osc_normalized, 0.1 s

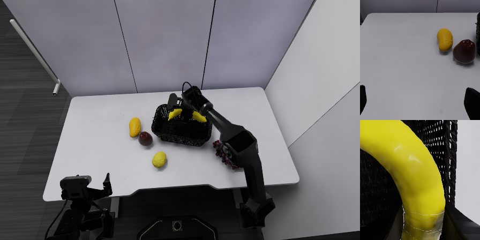R 447 -67 146, 32 5 -95, 91 -29 30, 33. L 123 297 226, 86 5 -51, 2 -100 -5, 100. Camera -103 0 925, 55 -4 -84, -6 -100 0

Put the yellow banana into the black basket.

[-0.004, 0.010, -0.002, -0.006, -0.011, 0.009, 1.00, 0.000, 0.000, 0.000, 0.000, 0.000, 0.000, -1.00]
